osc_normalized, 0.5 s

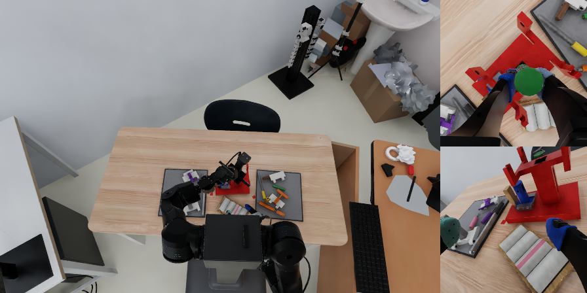R 184 -38 112, 88 45 -11, 37 -82 -44, 94. L 337 -39 156, 37 -33 -87, -66 -75 0, 17. Camera -111 17 1246, 47 2 -88, 2 -100 -2

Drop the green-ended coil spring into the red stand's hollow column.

[0.000, 0.000, 0.000, 0.000, 0.000, 0.000, -1.00, -0.004, 0.002, -0.031, -0.031, -0.001, -0.011, 1.00]
